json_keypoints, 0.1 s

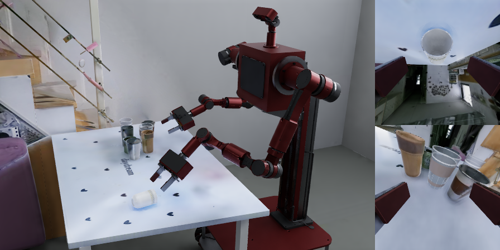R 393 -429 97, 93 0 -37, 12 -95 29, 92. L 627 205 88, 76 15 -63, -19 98 0, 92. Camera 1033 1676 908, -32 -88 -34, -94 34 0
{"right": {"points": [281.6, -429.2, 140.6, 386.6, -375.7, 80.4, 399.9, -481.7, 113.0]}, "left": {"points": [535.6, 186.9, 163.7, 616.5, 259.8, 88.5, 637.9, 150.3, 88.1]}}

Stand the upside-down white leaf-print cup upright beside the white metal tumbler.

{"right": {"points": [282.6, -427.3, 141.9, 387.6, -373.7, 81.7, 401.0, -479.7, 114.2]}, "left": {"points": [551.9, 186.6, 147.1, 631.4, 260.0, 71.0, 653.9, 150.7, 70.8]}}
